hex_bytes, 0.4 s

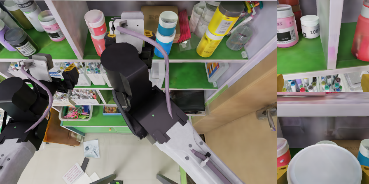R -19 296 299, 0 9 100, 100 -1 0, 60. L -265 437 301, 14 18 97, 99 0 -15, 80. Camera 1044, 0 91 42, 100 0 0

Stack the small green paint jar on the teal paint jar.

81C8068D58098007FFCC480080080080080080025F
